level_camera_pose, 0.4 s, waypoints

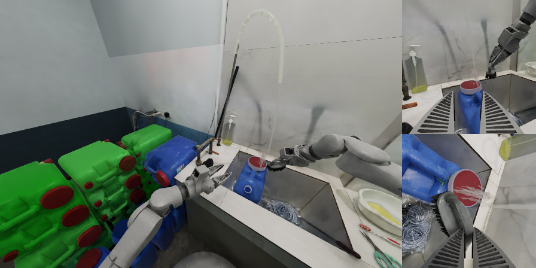R 496 482 516, 8 78 62, 13 -62 77, 12. L 127 460 415, 80 15 58, 57 8 -82, 50. Base. Camera 637, 0 50 87, 100 0 0
R624621379508578562513438577012 L532615354580515558557508418050 B500500500

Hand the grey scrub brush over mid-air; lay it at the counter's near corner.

R596616373499576565500435576000 L547616351590509543542513410050 B499500499
